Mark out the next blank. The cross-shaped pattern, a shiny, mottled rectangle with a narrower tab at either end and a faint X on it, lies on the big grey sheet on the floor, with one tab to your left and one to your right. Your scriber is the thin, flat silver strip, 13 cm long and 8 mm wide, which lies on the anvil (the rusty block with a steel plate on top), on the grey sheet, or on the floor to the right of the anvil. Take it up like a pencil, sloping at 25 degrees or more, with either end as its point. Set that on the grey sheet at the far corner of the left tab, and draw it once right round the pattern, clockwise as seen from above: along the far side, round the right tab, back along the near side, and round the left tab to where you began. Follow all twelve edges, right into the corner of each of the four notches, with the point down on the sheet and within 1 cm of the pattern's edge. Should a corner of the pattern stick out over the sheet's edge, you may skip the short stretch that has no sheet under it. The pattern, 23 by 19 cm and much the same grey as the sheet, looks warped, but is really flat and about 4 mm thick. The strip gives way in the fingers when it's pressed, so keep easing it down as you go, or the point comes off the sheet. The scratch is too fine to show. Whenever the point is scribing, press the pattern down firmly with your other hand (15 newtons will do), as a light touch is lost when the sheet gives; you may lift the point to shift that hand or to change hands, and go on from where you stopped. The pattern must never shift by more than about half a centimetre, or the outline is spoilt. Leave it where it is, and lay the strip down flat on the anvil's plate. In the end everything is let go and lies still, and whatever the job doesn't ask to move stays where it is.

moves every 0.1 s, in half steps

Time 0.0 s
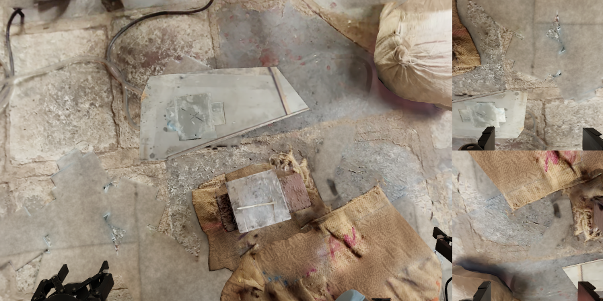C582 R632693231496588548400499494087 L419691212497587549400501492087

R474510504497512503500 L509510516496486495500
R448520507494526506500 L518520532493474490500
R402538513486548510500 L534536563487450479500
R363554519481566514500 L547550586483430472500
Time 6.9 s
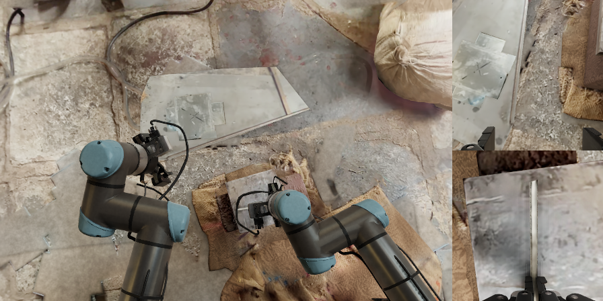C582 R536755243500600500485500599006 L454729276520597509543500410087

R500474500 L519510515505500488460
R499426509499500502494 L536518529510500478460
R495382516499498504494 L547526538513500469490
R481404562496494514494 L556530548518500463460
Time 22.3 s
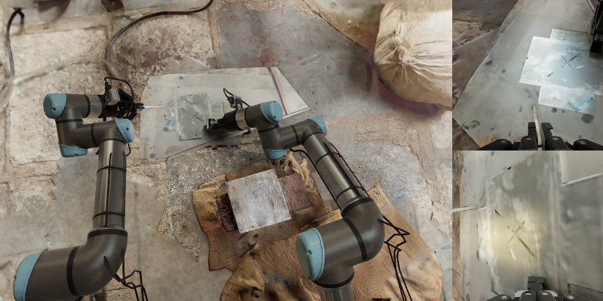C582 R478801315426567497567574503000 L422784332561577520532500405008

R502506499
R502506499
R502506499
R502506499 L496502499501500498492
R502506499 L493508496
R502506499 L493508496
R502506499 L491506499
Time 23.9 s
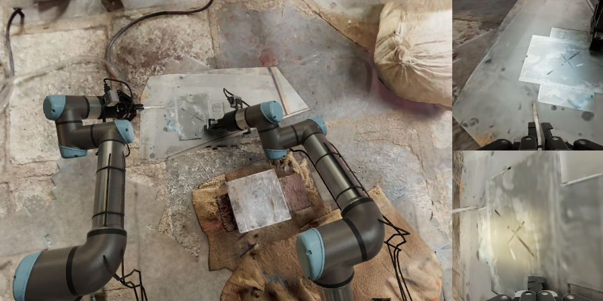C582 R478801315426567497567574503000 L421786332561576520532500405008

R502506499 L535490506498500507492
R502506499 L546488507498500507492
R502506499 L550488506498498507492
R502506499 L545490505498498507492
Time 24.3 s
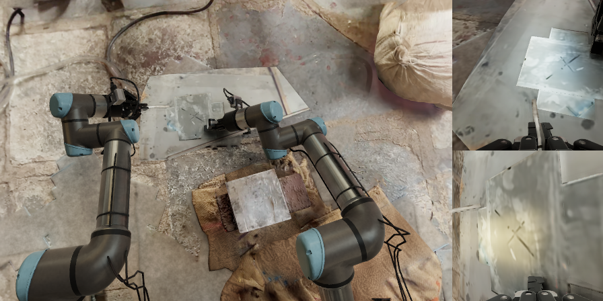C582 R478801315426567497567574503000 L426785332559578520532500405008

R502506499 L537492504498500507492
R502506499 L526494503498500507492
R502506499 L518498503498500507492
R502506499 L509498508498500507492
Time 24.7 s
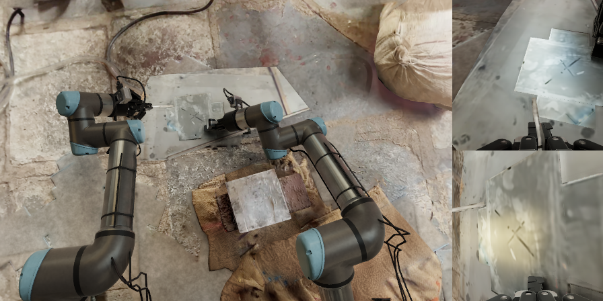C582 R478801315426567497567574503000 L429786333557580519532500405008

R502506499 L504498513498500507492
R502506499 L499494532498500507492
R502506499 L495496545498500507492
R502506499 L493496559498500507492
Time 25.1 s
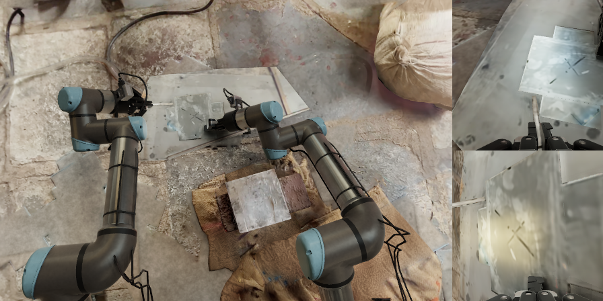C582 R478801315426567497567574503000 L429785335555581518532500405008

R502506499 L493496565499500509492
R502506499 L494496556498500507492
R502506499 L497496545498500507492
R502506499 L501496531498500507492
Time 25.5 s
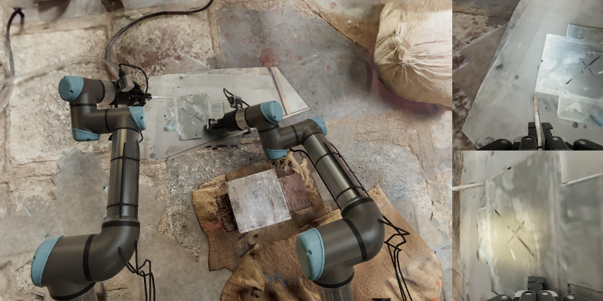C582 R478801315426567497567574503000 L428785342552584518532500405008

R502506499 L504496520498500507492
R502506499 L508492514498500507492
R502506499 L513486509498500507492
R502506499 L529488506498500507492
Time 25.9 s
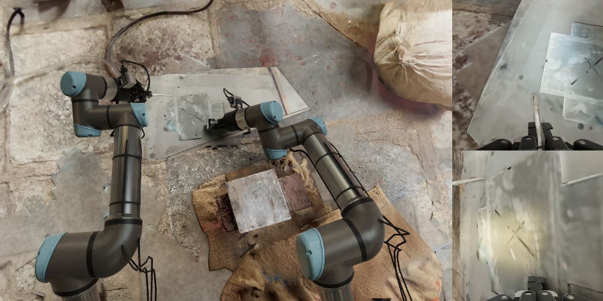C582 R478801315426567497567574503000 L429785344550585517532500405008

R502506499 L543492504498498507492
R502506499 L566492505498498507492
R502506499 L586492507499498509492
R502506499 L601494509499498509492
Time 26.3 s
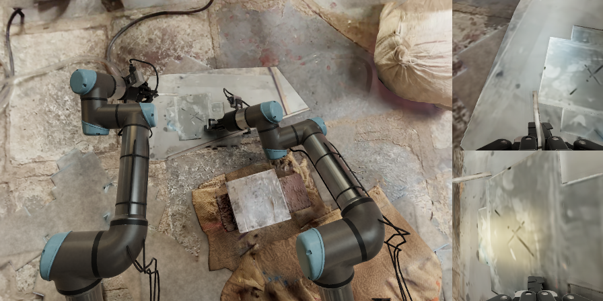C582 R478801315426567497567574503000 L434785345547587516533500406008

R502506499 L612498512499498509492
R502506499 L619498512497498509492
R502506499 L622498511497498511492
R502506499 L622496511497498511492
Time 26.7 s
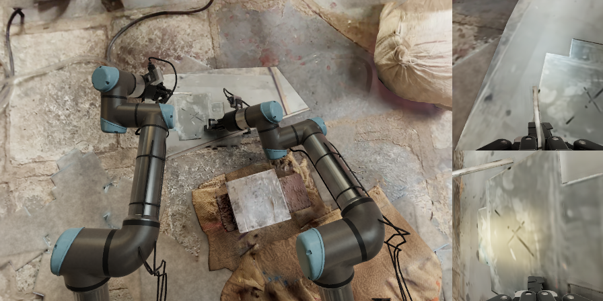C582 R478801315426567497567574503000 L449786346543589515534499406008

R502506499 L621494511497498509492
R502506499 L608492511499498509492
R502506499 L595494511498498507492
R502506499 L573492507498498507492
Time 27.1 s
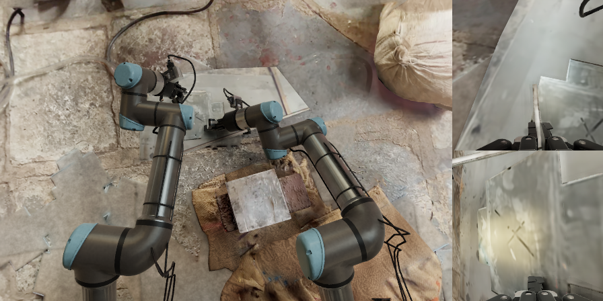C582 R478801315426567497567574503000 L462786347540591514534500406008

R502506499 L556486504498500507492
R502506499 L535488500498500507492
R502506499 L522492497498502507492
R502506499 L515494493497502505492
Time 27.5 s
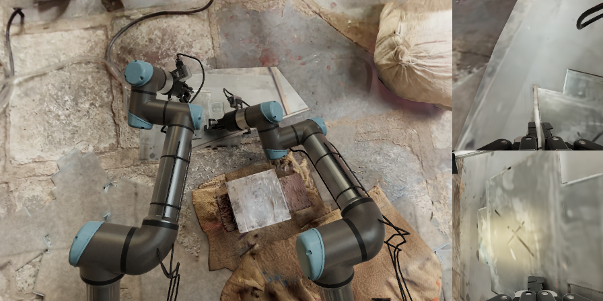C582 R478801315426567497567574503000 L467785347537592513534500406008

R502506499 L510496493
R502506499 L506494479499508504492
R502506499 L503494468500512506492
R502506499 L501492456500516506492
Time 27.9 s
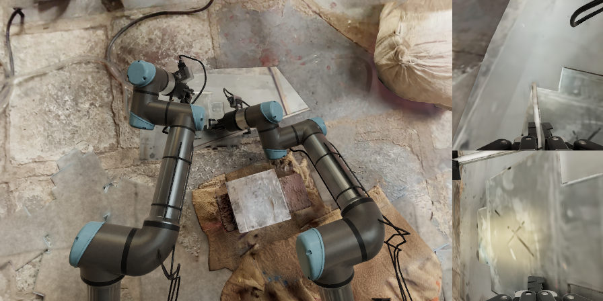C582 R478801315426567497567574503000 L467786345536593512532500405008

R502506499 L503492449500518506492
R502506499 L503492453500514506492
R502506499 L504492459500512506492
R502506499 L503496474500508506492
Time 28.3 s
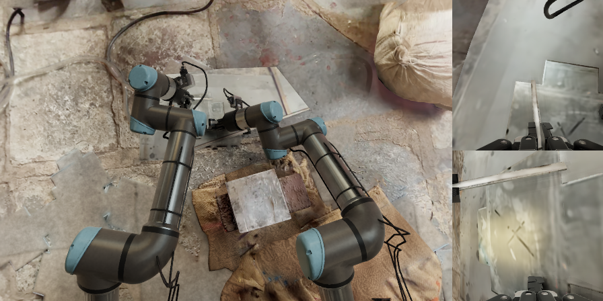C582 R478801315426567497567574503000 L467786339534594509526500403008

R502506499 L504498484498506507492
R502506499 L508498493497504505492
R502506499 L514498498497504505492
R502506499 L533496505499504504492
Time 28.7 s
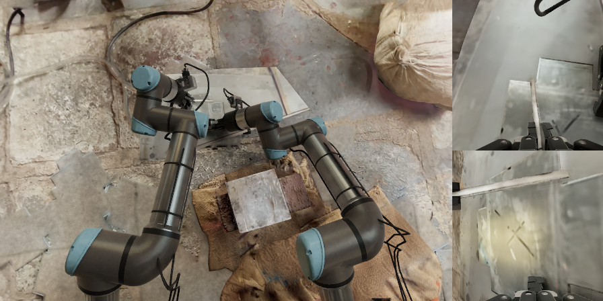C582 R478801315426567497567574503000 L468786338532595507524500403008

R502506499 L547498509500506506492
R502506499 L560498511500508506492
R502506499 L569496513498510507492
R502506499 L559496509498508507492
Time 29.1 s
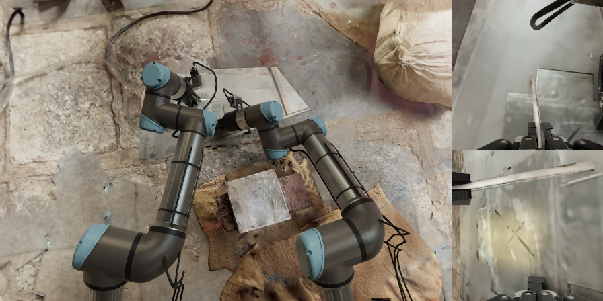C582 R478801315426567497567574503000 L474786339529595506521500402008

R502506499 L548496506498506507492
R502506499 L534494502500504506492
R502506499 L523490499500504506492
R502506499 L513490496500502506492
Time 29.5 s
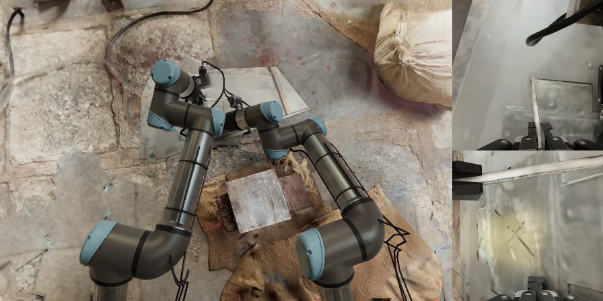C582 R478801315426567497567574503000 L479786339527596505519500402008

R502506499 L509490495
R502506499 L505492482499504504492
R502506499 L503490470500506506492
R502506499 L503490455500508506492
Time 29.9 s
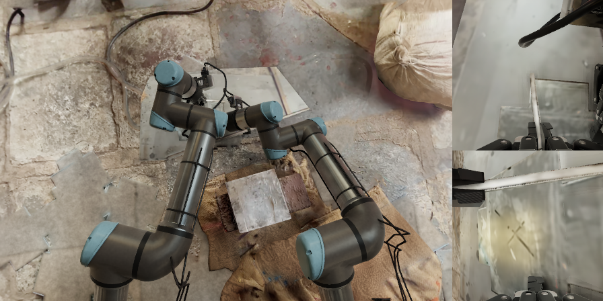C582 R478801315426567497567574503000 L479786338525597504518499402008

R502506499 L505490446502508506492
R502506499 L505492448502508506492
R502506499 L505492455502508506492
R502506499 L503482470501506504492
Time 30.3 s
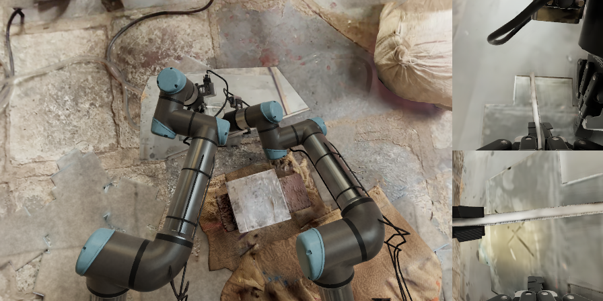C582 R478801315426567497567574503000 L479786331522597503514500401008

R502506499 L503472482502504501492
R502506499 L502472493
R502506499 L501474498
R502506499 L502480499
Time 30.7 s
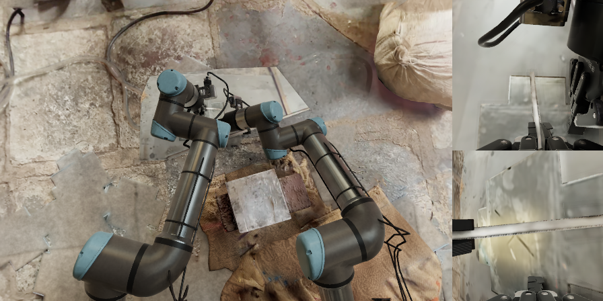C582 R478801315426567497567574503000 L479784330522597504513501401008

R502506499 L502486501
R502506499 L502488501
R502506499 L502490501
R502506499 L502490501
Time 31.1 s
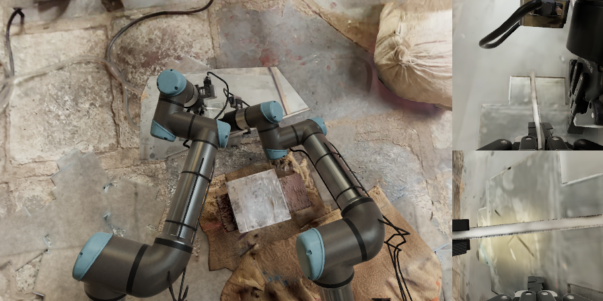C582 R478801315426567497567574503000 L479783330522597504513501401008

R502506499 L502492499
R502506499 L502494499
R502506499
R502506499
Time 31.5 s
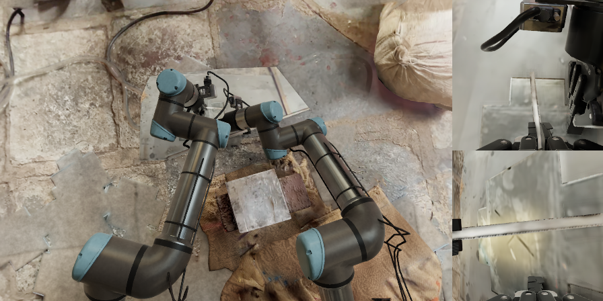C582 R478801315426567497567574503000 L480782330522597504513501401008

R502506499
R502506499 L500504500
R502506499 L500504500
R502506499 L500504500
R502506499 L500504500
R502506499 L500504500
R502506499 L500504500
R501494502 L500504500
R499482504502500501500
R535442506
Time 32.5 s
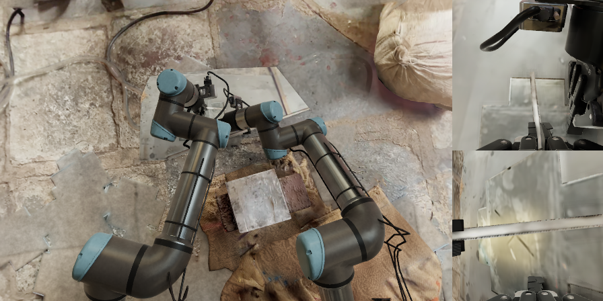C582 R478801315426567497567574503000 L480782330522597504513501401008

R571402506
R593370530501506498500 L504498493501488502492
R604356552500512494500 L508496485501478502492
R570382600498524486500 L515494473499460502492
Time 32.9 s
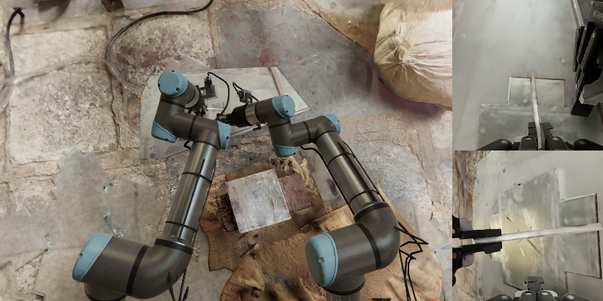C582 R486790317426567498567574503000 L480783329522598504515501401008

R535414642498534480500 L522488462499446502492
R482476648498536480500 L525488453497434503492
R444534638498532480500 L530488447497428505492
R424578600498524486500 L529488445497424505492
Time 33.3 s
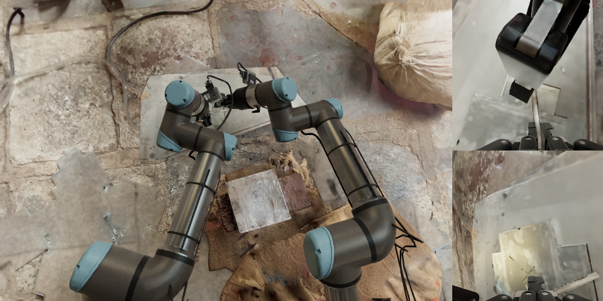C582 R488783335433574507573568492000 L483782324518598508541500409008

R413602566498514492500 L531486443497422505492
R422600540499508496500 L531486443497420505492
R432594523 L531486443497420503492
R452566513 L523488458497440503492
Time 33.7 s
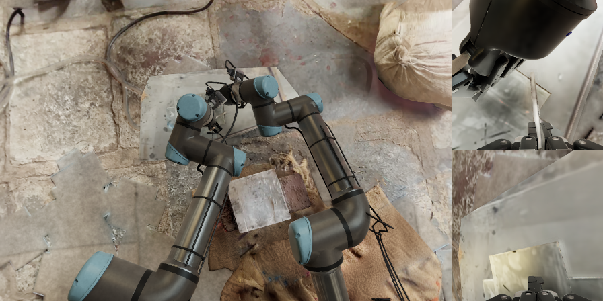C582 R478795341435575510574566489000 L487781317513598512569500427008

R470542505 L516490470498458501492
R484524503 L507492483498476501492
R492512500 L504494493500488500492
R496506501 L501494496
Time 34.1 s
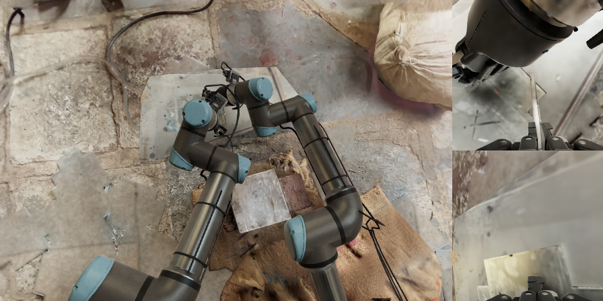C582 R476799341435575510574566488000 L488781315510599513578500437008

L501496498
L500496500
hold
hold
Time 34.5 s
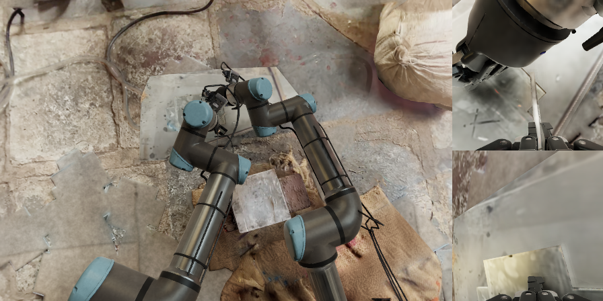C582 R475799342435575510574566488000 L488780314510599513579500438008

R500504500
R500510500
R500512500
R500512500
R500512500
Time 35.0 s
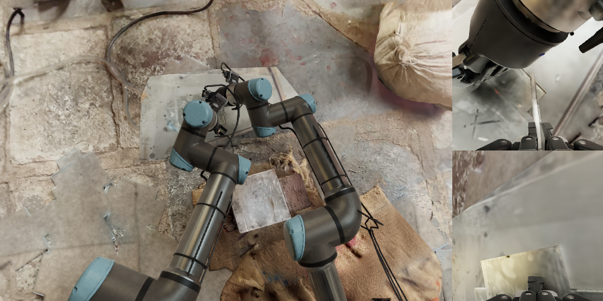C582 R475800341435575510574566488000 L488780314510599513578500438008

R500510500
R500510500
R500510500
R500508500
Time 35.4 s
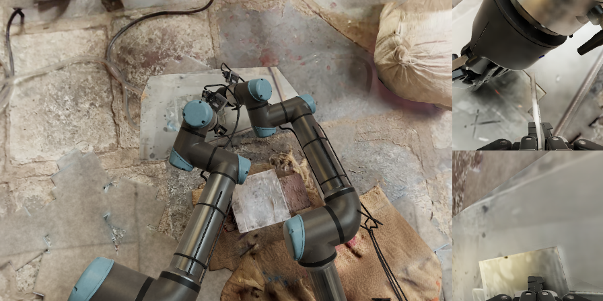C582 R475801342435575510574566488000 L488780314510599513578500438008

R500506500
R500506500
R502506499
R502506499
R502506499
R502506499
R502506499
R501506498
R501506498
R501506498
R501506498
R501506498
R501506498 L499504509
R501506498 L497508518
R501506498 L495514525
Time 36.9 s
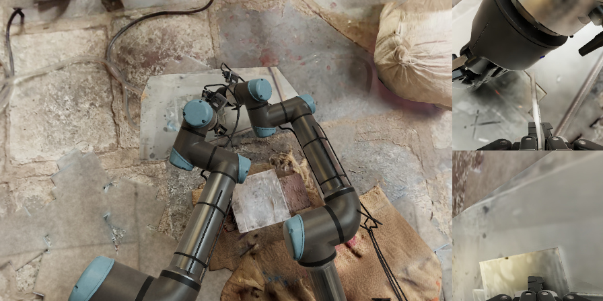C582 R475801342435575510574566489000 L488781315510599513578500438008

R501506498 L494520529
R501506498 L497522524
R501506498 L498524520
R501506498 L500520513
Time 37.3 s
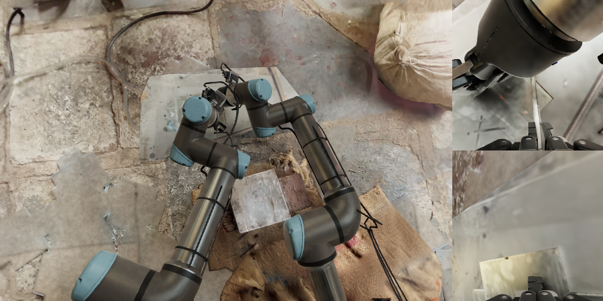C582 R475801342435575510574566489000 L488783318510599513578500438008

R501506498 L499516509
R501506498 L499510504
R501506498 L499506502
R501506498 L499504502
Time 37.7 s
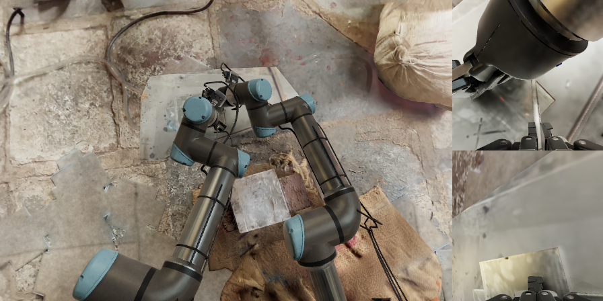C582 R475801342435575510574566489000 L488785319510599513578500438008

R501506498
R501506498
R501506498
R501506498
R501506498
R501506498
R501506498
R501506498
R501506498
R501506498
R501506498 L499502498
R501506498 L497504497499500502492
R501506498 L497504497
R501506498 L498504499
R501506498 L499504498
R501506498
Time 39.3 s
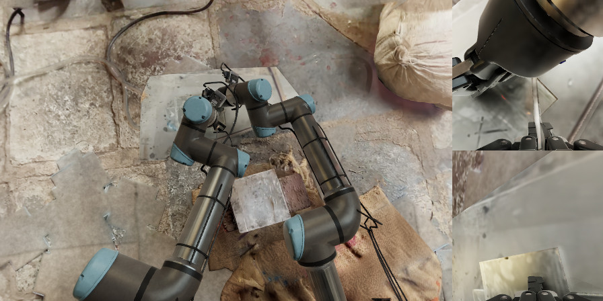C582 R475801342435575510574566489000 L487786319510599513578500438008

R501506498 L500498492498504501492
R501506498 L499496484496510501492
R501506498 L496494466495520504492
R501506498 L493494448495532504492
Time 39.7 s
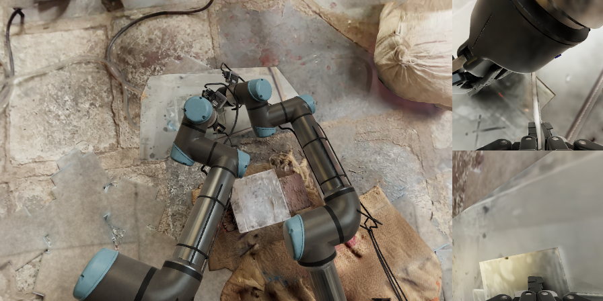C582 R475801342435575510574566489000 L487786317509599511576500435008

R501506498 L489492436495540506492
R501506498 L489492428495544506492
R501506498 L490494438495538506492
R501506498 L491494450497530503492
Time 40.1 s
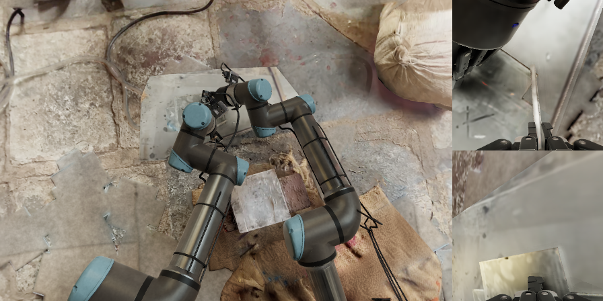C582 R475801342435575510574566489000 L486786309508599507564500423008

R501506498 L492498467497522503492
R501506498 L490500480497516503492
R501506498 L487500491497512503492
R501506498 L484500496497510505492
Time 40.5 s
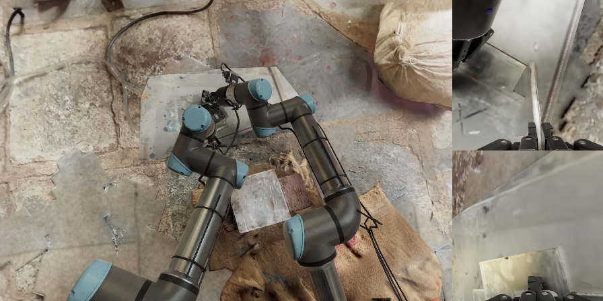C582 R475801342435575510574566489000 L485786306507600505558500419008

R501506498 L468498504497514505492
R501506498 L451496511497518505492
R501506498 L437498513497524505492
R501506498 L427498516497528505492
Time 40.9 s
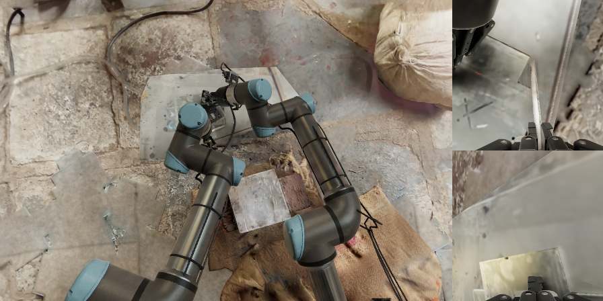C582 R475801342435575510574566489000 L480786306505600503552500414008

R501506498 L435498513497524505492
R501506498 L447498512497520505492
R501506498 L465494509499514504492
R501506498 L479490506499508504492
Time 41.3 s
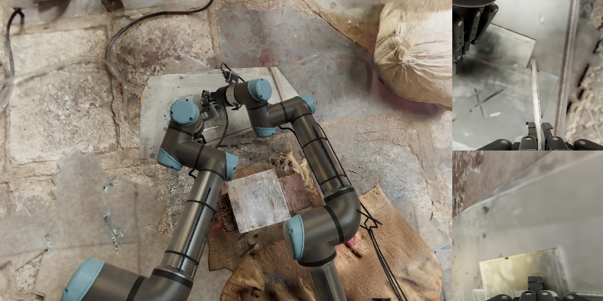C582 R475801342435575510574566489000 L473786308503600501544500410008

R501506498 L489490497499504504492
R501506498 L497492490
R501506498 L502494472499502504492
R501506498 L506494456
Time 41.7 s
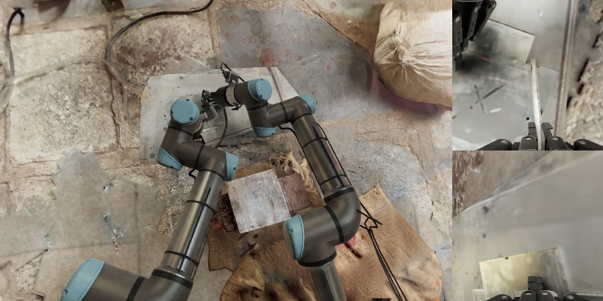C582 R475801342435575510574566489000 L472786307501600501543500409008

R501506498 L509494439497502505492
R501506498 L509494428497502505492
R501506498 L509494433498500507492
R501506498 L507494439
